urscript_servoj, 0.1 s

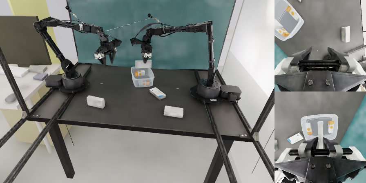R joints -21 15 -3 3 70 -36, 159 -29 164, 1 16 -99, 97 24 5, 14. L joints 6 -23 33 -6 70 33, 9 188 197, -9 -19 -98, -90 43 -1, 63. Camera -985 -125 665, 83 11 -55, 13 -99 0
servoj([-0.3678, 0.2686, -0.0594, 0.0471, 1.2194, -0.6343]) # right
rq_move(197) # right
servoj([0.1076, -0.3997, 0.5680, -0.0976, 1.2281, 0.5821]) # left
rq_move(0) # left

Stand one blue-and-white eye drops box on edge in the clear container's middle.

servoj([-0.3904, 0.3172, -0.1094, 0.0845, 1.2308, -0.6894]) # right
rq_move(255) # right
servoj([0.1107, -0.3757, 0.5780, -0.0860, 1.2192, 0.5665]) # left
